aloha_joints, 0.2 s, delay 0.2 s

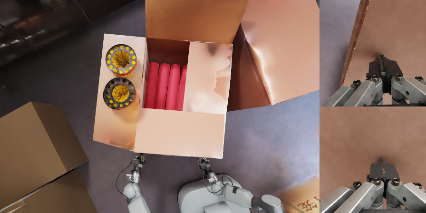R joints -48 85 -58 41 27 26 54, 429 36 397, 94 16 -31, 26 -91 32, 0. L joints 43 -49 3 -35 -61 -4 44, 561 430 489, 77 -41 -48, -25 -89 38, 0. Camera 723 268 1794, 8 -2 -100, -24 -97 0
[0.757, -0.848, 0.058, -0.615, -1.066, -0.067, 0.777, 0.00, -0.832, 1.481, -1.015, 0.721, 0.463, 0.448, 0.946, 0.00]

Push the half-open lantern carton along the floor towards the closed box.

[0.749, -0.848, 0.059, -0.608, -1.064, -0.070, 0.788, 0.00, -0.832, 1.486, -1.015, 0.717, 0.460, 0.451, 0.951, 0.00]
